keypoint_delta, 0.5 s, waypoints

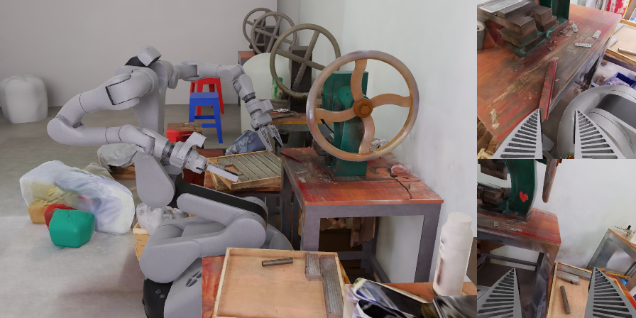R -13 622 1520, 92 37 -9, 2 -29 -96, 119. L 167 662 1980, 45 77 -46, -76 5 -65, 54. Camera 915, 0 34 94, 100 0 0

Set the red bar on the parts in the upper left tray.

R500500500500501504500499496 L550475494484504505476509482
